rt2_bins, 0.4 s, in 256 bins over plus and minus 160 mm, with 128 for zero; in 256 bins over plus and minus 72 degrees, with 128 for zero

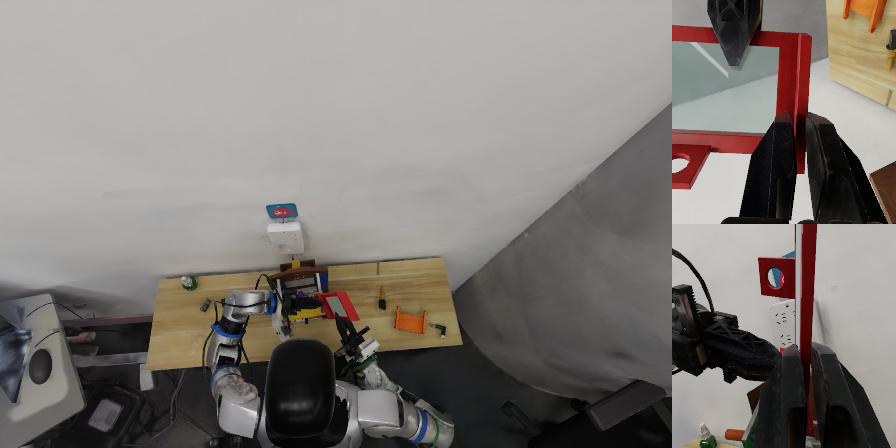R 204 -65 310, 82 45 36, 54 -81 -21, 4. L 236 -14 297, 9 -93 -36, 19 37 -91, 6. Camera 30 -40 1205, 43 -2 -90, -1 -100 2

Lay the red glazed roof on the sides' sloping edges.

0 128 128 128 128 129 128 202 129 129 128 128 128 128 255
